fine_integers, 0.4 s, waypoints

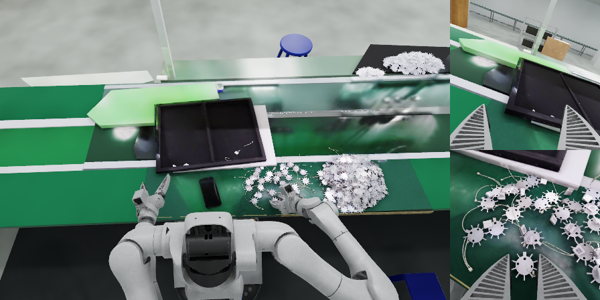R 281 -311 21, 45 23 -86, 45 -89 0, 42. L 350 264 151, 92 2 -38, 15 -94 31, 119. Camera -185 -37 1273, 52 -2 -85, -4 -100 0
28145,-31055,2098,-28388,-6771,-7698,4171,34986,26398,15089,24367,4403,16322,11901

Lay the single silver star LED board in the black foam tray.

28022,-31143,1947,-28425,-6811,-7686,4287,34986,26398,15089,24367,4403,16322,11882
